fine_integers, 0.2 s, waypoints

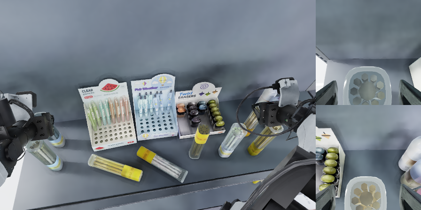R 299 -436 170, 79 2 -62, 0 -100 -4, 68. L 365 263 171, 77 1 -64, -1 -100 -2, 65. Camera -25 -35 708, 58 -10 -81, -17 -99 0
29923,-43617,17028,-27938,213,-13616,6820,36461,26279,17125,-28297,210,-13314,6549

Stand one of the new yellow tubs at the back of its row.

28675,-43427,19194,-28089,499,-12994,6838,35363,25635,18774,-28541,275,-12645,6622
